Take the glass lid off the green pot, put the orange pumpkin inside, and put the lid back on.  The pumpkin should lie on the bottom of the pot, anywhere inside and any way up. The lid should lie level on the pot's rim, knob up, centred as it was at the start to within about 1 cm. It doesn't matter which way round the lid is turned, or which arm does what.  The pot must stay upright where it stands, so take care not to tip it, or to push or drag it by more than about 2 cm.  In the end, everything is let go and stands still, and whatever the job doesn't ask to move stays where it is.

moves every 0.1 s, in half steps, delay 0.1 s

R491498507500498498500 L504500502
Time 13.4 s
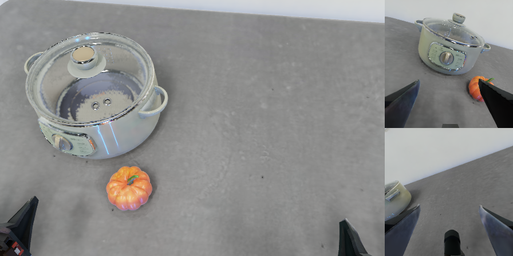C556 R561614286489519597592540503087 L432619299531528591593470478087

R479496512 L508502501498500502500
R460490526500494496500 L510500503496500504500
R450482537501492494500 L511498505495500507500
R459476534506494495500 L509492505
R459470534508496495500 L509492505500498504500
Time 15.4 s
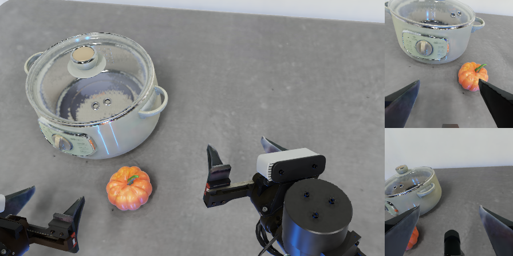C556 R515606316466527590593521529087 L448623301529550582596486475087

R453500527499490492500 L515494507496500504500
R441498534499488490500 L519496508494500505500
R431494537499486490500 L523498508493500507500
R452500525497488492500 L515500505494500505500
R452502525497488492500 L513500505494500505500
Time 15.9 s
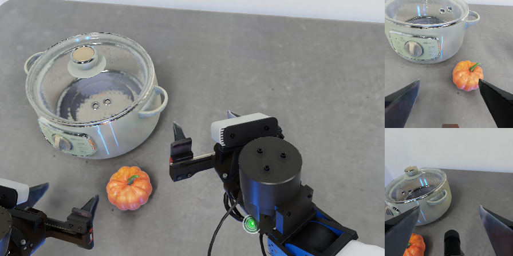C556 R503603325460528587592516537087 L453623302528556578596489473087

R441502532497488490500 L517500506495500507500
R431500537499486490500 L523498508495502507500
R450504525499490492500 L513500505495500507500
R450506525497490492500 L515498505494500505500
R441502532497488490500 L517502506493500507500
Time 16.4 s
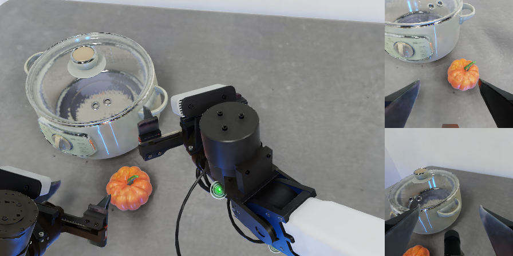C556 R491601333455530584589512544087 L457624303527561575595493471087

R431502537499484490500 L521502506493502507500
R450508525499488490500 L515500505495500507500
R450508523497490490500 L513500505494500505500
R439504530497488490500 L515502505495500507500
R431504535499484490500 L519502504495502507500
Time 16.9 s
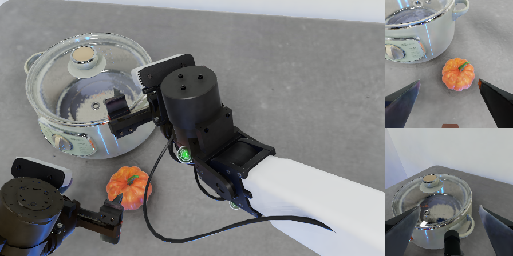C556 R478598341449532580586507551087 L462624304525566570595497469087

R450514523497488490500 L513500505496500504500
R452514523497490490500 L509500505496500504500
R448508525499490492500 L509500505496500504500
R448510523499488492500 L508500503496500504500
R456516519497490492500 L508500503
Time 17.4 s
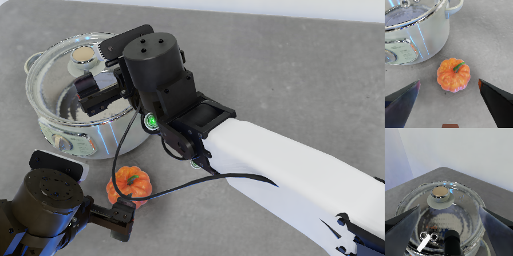C556 R466596349445534576581502558087 L465625304524570567594499467087

R467516513497492492500 L504500504496500502500
R471516509497494494500 L504500504
R473516509497494494500 L506500501
R475518507498494496500 L504500502498500502500
R479520506498494496500 L504500502
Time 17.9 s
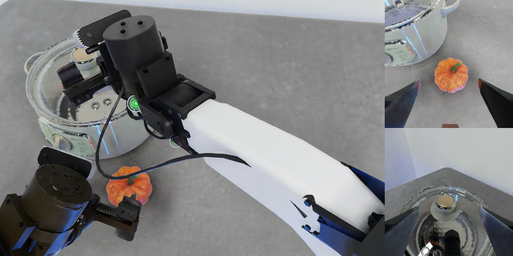C556 R460595353442535574579500562087 L467625305524571566594500466087

R482518504498496496500
R482516504498496496500 L502500502498500502500
R481516506498496496500 L504498504
R480518504496496496500 L504500504
R486520501496496496500
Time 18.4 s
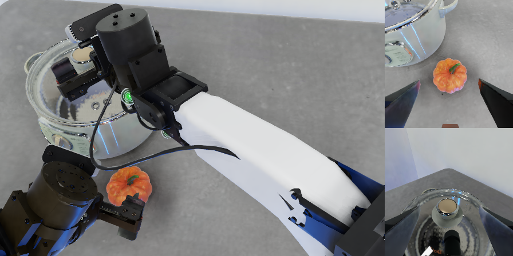C556 R458595354441535573577499563087 L468625305523572565594501465087

R490522499
R490520499
R492520499
R492520499
R492518499
R492518499
R492518499
R492520499
R492520499
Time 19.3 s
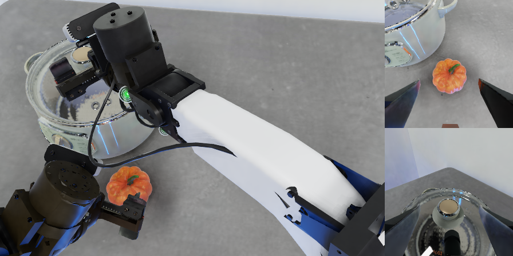C556 R457595355441536572577498564087 L468625305523572565594501466087

R494514499
R494512499
R494512497
R494512497
R496512498
R496512498
R496512498
R496512498
R496512498
R496510498
R496508498
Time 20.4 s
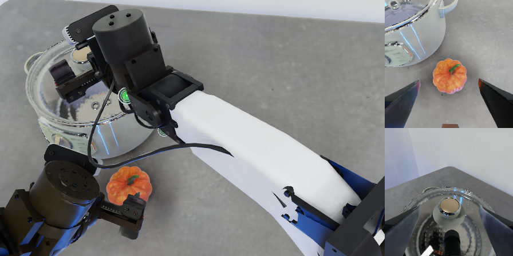C556 R456597355441537571576498564087 L468625305523572565594501466087

R498504500
hold
hold
hold
hold
hold
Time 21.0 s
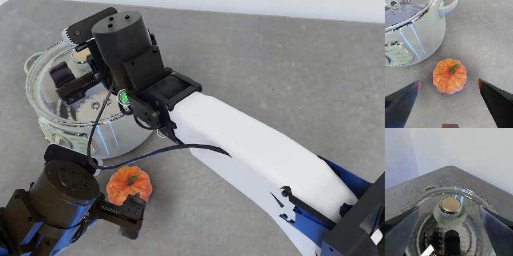C556 R456597354441538571576498565087 L468625305523572565594501466087

hold
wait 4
R495506507 L505514512
R491512513502500502500 L510528523
R486522520504500504495 L517540532
R482520524506502503495 L520546534
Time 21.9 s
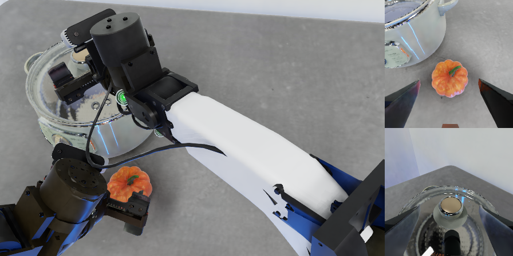C556 R455599355440537571576498565087 L469628307522573565594501467087

R490508517504502504500 L512528521
R493504515504502504492 L510526515
R492502517504502504492 L510532515
R492508517 L507538511
R495508513 L507522507
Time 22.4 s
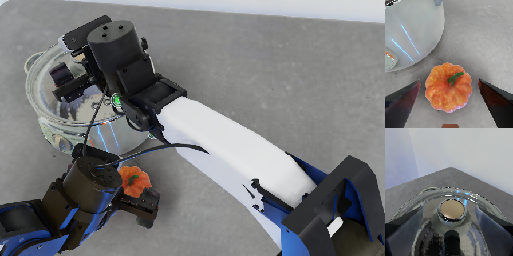C556 R451603360439534572576498565076 L472638313522573565594501467087

R497504510502500502492 L505516508
R499504508502500502492 L503518506
R499504510 L502520504
R499502508 L502518504
R499502508 L502518504
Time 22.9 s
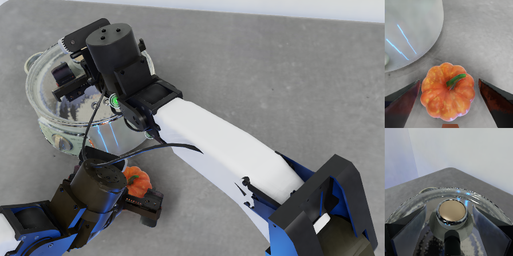C556 R450605361439533572576498565068 L472642314522572565594501467087

R501502506 L502514502
R501504506500502500493 L502512498
R501504506500502500493 L500514498
R501504506500502500460 L500512498498502500460
R502504504500502500460 L500506498498502500460
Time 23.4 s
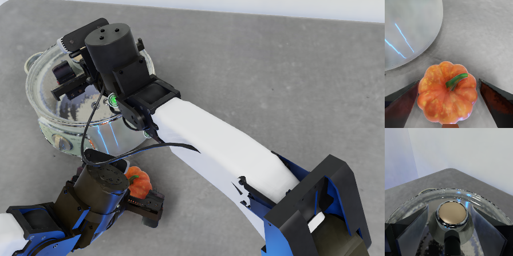C556 R449605362440533573576498564055 L473644315523572565594501467083

R500502500500500500468 L500504498498502500465
R498502498498498500470 L500504498498502500466
R498502498500498500470 L500504498498502500466
R500502498500498500470 L500504498498502500466
R498502498
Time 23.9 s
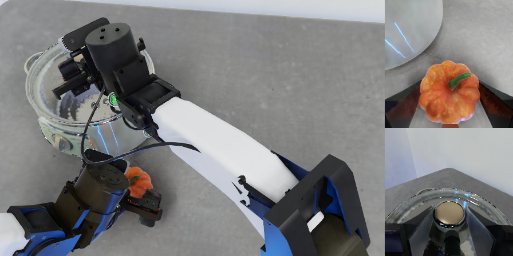C556 R450605363440533573577498564046 L473645315523573565594500467077

hold
hold
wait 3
R498478498500500504490
R500456500502500504490
R500430500507500505490
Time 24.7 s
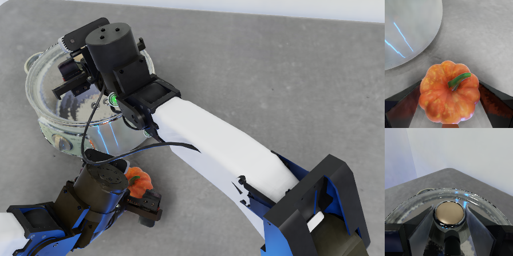C556 R450605363440534573577498564046 L473645315523573565594500466077

R500402500511500509490
R498400502513500511490
R503380506520504516490
R509366505522504516490
R511382505520504514490
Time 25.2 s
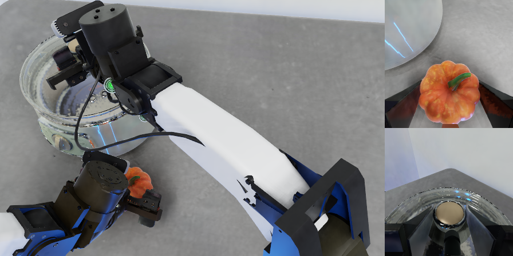C556 R450598362440536571576498565046 L473645315523573565594500466077

R539394506520508514490
R567406505518512514490
R557410510518510514490
R560410514520512516490
R567418507520512514490
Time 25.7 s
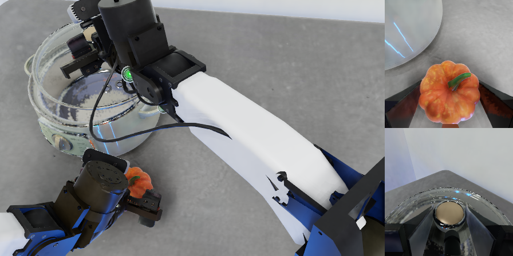C556 R458593362442536573578498563046 L473645315523573565594500466077

R573424505518512514490
R577422508520512514490 L498482502
R579420508522512514490 L498464504
R565420507522510514490 L499460506
R557420508522510514490 L501440512502498500490
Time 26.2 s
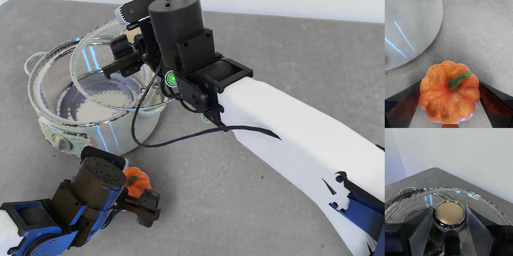C556 R476593362448535578582498557046 L472642314523574563594500465077

R555422504519508512490 L499426514
R559424504519508512490 L498414516500498500490
R539422506521506512490 L497446510
R535424508521508512490 L497448506
R539426504521506510490 L497436508500498500490
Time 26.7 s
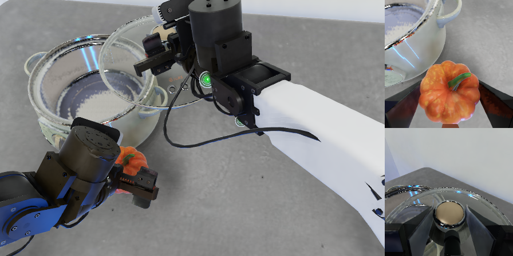C556 R487593362451535580585498553046 L472629316522576562594501466077

R551426505519508510490 L498412516502496498490
R541424510521508510490 L497438512
R537424508521508510490 L492446519500498500490
R537426504521506510490 L489438531498498502490
R545428505519508510490 L490422541
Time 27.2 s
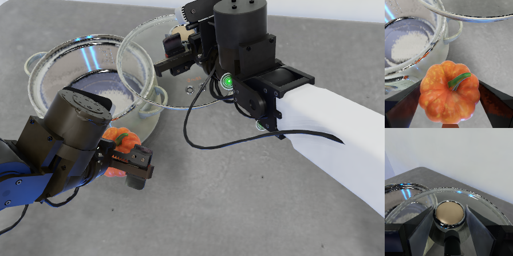C556 R496593362453535581586498550046 L471615319521577560595500467077

R547428507521508510490 L485442552498498500490
R543428508521508510490 L478464563
R537426506521506510490 L478474565498498502490
R535426504521506510490 L481478566
R535428504521506508490 L481484570500500500490
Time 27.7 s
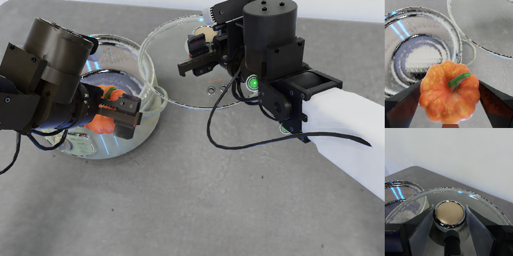C556 R505593362457535583589499547046 L467606333518579558595500469077

R531428505521506508490 L480490564
R529428505521506508490 L483490566500500500490
R527428505521504508490 L481490572
R523428506521504508490 L484490558502500502490
R521428506523504508490 L484498556500500502490
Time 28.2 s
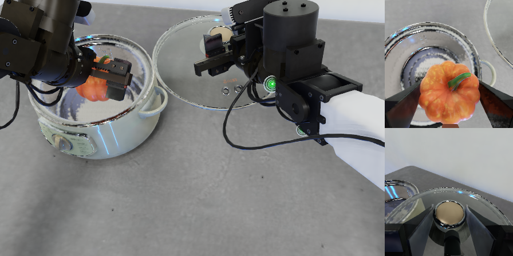C556 R512593362459535584590499544046 L461606349517581556596500471077

R521430506523504508490 L485504566
R515428507521504508490 L487504550
R511428505521504508490 L488514543502500500490
R504428504521502506490 L491520553502500500490
R505428506521502506490 L489536553
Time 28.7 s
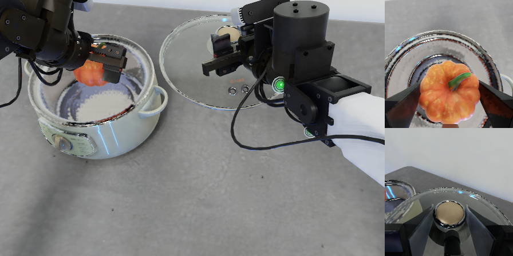C556 R514593362460534585590499543046 L458610360516583554596500471077

R505430506521502506490 L490542543
R505430506521502508490 L499538534506500499490
R505430506521504508490 L503540528
R505428506521504508490 L502538522
R505428506521504508490 L502532518
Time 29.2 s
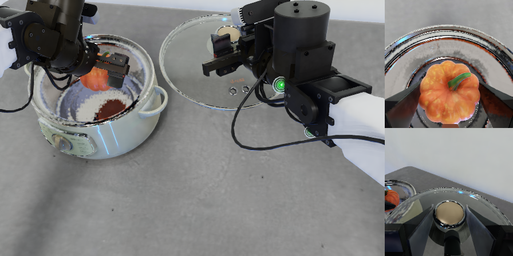C556 R514593362459534585590499544046 L456623366515583553596501471077

R505430506521504508490 L502516516506500499490
R505430506521504508490 L503512514506500499490
R505430506521504508490 L503514514506500499490
R505428506521504508490 L501514512
R505428506521504506490 L501510512
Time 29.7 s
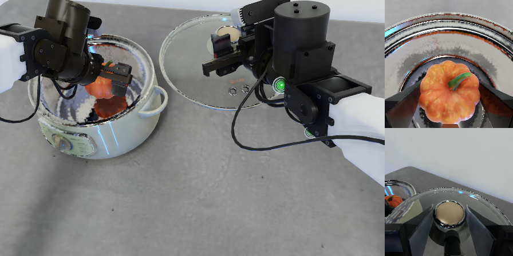C556 R514593362459534585590499544046 L456629367516583553596501471077

R505440506517502506490 L501506512
R503452506513502505490 L503508512
R503452506513502505490 L501504510
R503454506513502505490 L501504510
R502456504513502505490 L501506512
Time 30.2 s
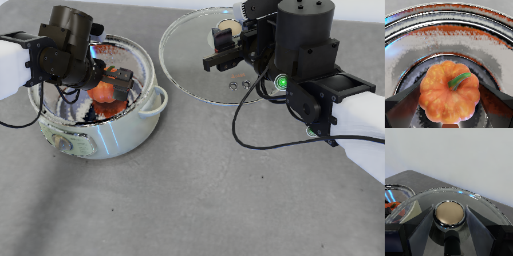C556 R515590362459531586590498543046 L456632368516583553596501471077

R502456504513502505490 L501506510
R503456506513502505490 L501504508
R502456504513502505490 L500504504
R502456504513502505490 L500504504
R503456506513502505490 L498504504
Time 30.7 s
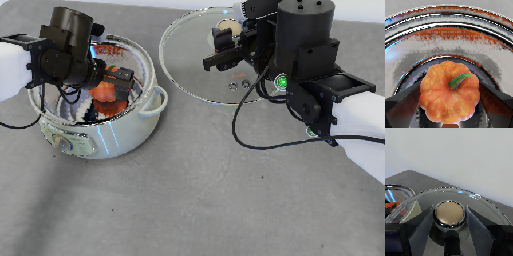C556 R515590362459531586590498543046 L457633369516582555596501471077

R502454504513502505490 L498504504
R502456504513502505490 L500504504
R502456504513502505490 L498504504
R502456504513502505490 L498504504
R503456506513502505490 L498504504
R503456506513502505490 L500504504
R502458504513502505490 L500504504
R502462504511502505490 L498504502
R502464504510502503490
R502466504510502503490
R502466504510502503490
R502466504510502503490
R502466504510502503490
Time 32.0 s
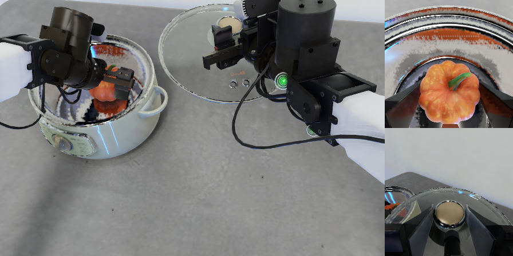C556 R514589362459530586590498543046 L457633369516582555596501471077

R502466504510502503490
R502470502508502503490
R502480502
R502492500
hold
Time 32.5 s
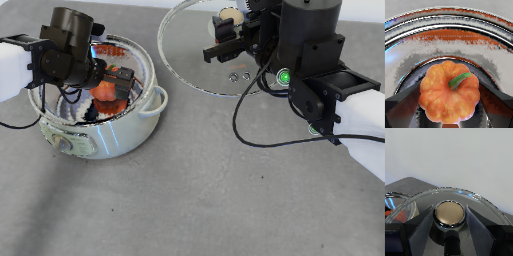C556 R515585363459525588590498543046 L457633369516582555596501471077

hold
L500502500500500500514
L500502500500498500511
L500502498498500500508
L502488502
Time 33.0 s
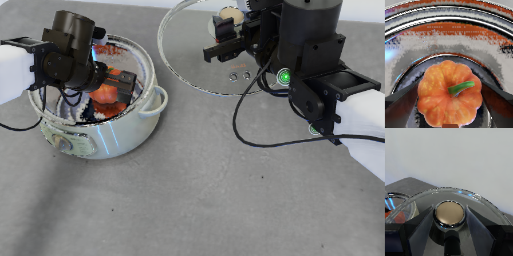C556 R515584363459525588590498543046 L457635369516583554596501471085

L503480508506500497500
L503478510508498497500
L503454506508500497500
L502432500510500497500
L499408494512500497500
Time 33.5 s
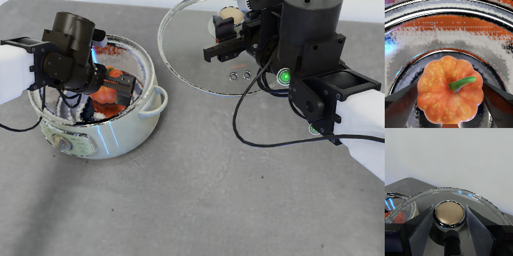C556 R515584363459525588590498543046 L456634367515584552596501471086

L499398492512500495500
L499400488510500495500
L499430494508500497500
R488500501 L496438480510500497500
R478500500500498500490 L490434465510500497500
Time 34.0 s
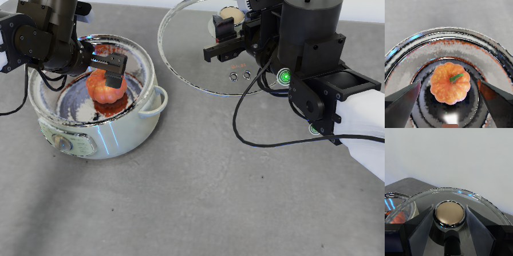C556 R515584363459525588591498542046 L455619364516582555596501471086

R470500501500496500490 L487418455512500497500
R476504502 L493436475512500497500
R462508502498494498490 L490462463510500497500
R446506504498494498490 L486474443508500497500
R430506501498490498490 L483462435512500495500
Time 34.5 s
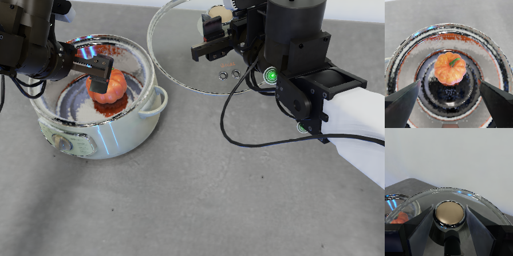C556 R509584363458525587590498544046 L451611354517580557596501471086

R450506499498492500490 L492460463514500495500
R452508501498494498490 L492470461514500495500
R442508504498496498490 L487478447512500497500
R426508502498492498490 L481474436514500497500
R441508498496492500490 L490472461514500495500
